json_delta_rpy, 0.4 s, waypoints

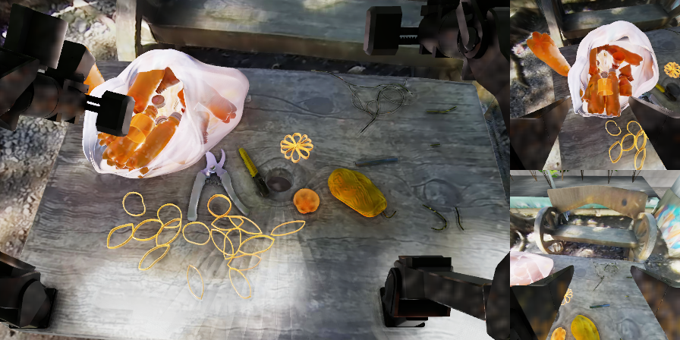R 350 -307 294, 78 1 -62, 1 -100 -1, 86. L 293 200 178, 53 -17 -83, -30 -95 0, 86. Camera -137 -64 718, 50 0 -87, 0 -100 0

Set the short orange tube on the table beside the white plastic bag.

{"left": {"position": {"x": 2.7, "y": -25.0, "z": -53.1}, "rotation": {"roll": 0.7, "pitch": 2.5, "yaw": -2.7}}}
